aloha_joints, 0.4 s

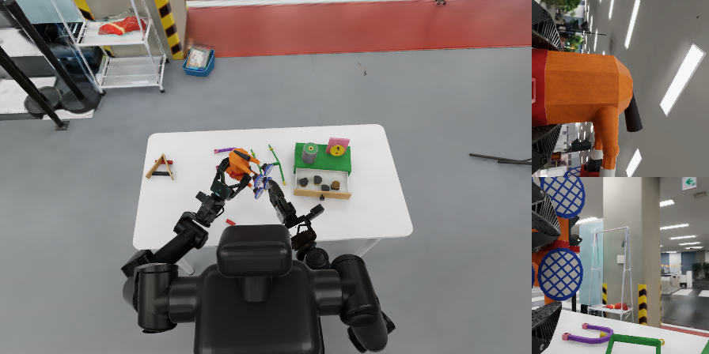R joints 17 -21 23 -120 -99 -4 0, 450 -42 209, 89 46 0, 0 0 -100, 76. L joints -21 32 -54 -79 36 -48 -2, 523 49 266, 71 -58 40, -63 -77 0, 72. Camera -96 -15 1280, 47 -2 -88, -3 -100 0
[-0.370, 0.565, -0.949, -1.374, 0.622, -0.836, -0.034, 0.76, 0.304, -0.371, 0.410, -2.095, -1.731, -0.063, -0.001, 0.80]

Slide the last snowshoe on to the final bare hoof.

[-0.371, 0.565, -0.950, -1.370, 0.624, -0.839, -0.036, 0.32, 0.304, -0.372, 0.410, -2.095, -1.727, -0.064, -0.014, 0.92]
